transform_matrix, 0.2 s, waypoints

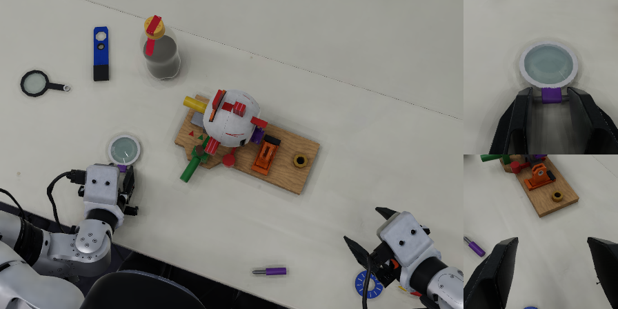R 247 -201 132, 42 70 -58, 86 -51 0, 56. L 235 189 9, 84 13 -52, 16 -99 1, 28. Camera 84 -55 941, 24 8 -97, 31 -95 0
right matrix: 0.296 0.859 0.418 0.247 0.500 -0.512 0.698 -0.201 0.814 0.002 -0.581 0.132; gripper: 0.056
left matrix: 0.510 0.163 0.845 0.235 0.095 -0.987 0.133 0.189 0.855 0.012 -0.519 0.009; gripper: 0.028

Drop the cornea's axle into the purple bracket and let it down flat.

right matrix: 0.295 0.859 0.419 0.246 0.500 -0.512 0.698 -0.200 0.814 0.004 -0.581 0.132
left matrix: 0.520 0.158 0.839 0.234 0.081 -0.987 0.136 0.190 0.850 -0.003 -0.527 0.007; gripper: 0.000
